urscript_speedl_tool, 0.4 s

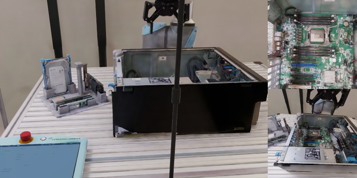R 103 184 915, -3 100 7, 100 3 8, 89. Camera 463, 0 39 92, 100 1 0

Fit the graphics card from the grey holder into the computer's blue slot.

speedl(in_tool([0.037, -0.170, 0.059, -0.06, -0.06, -0.29]), a=5)
rq_move(0)
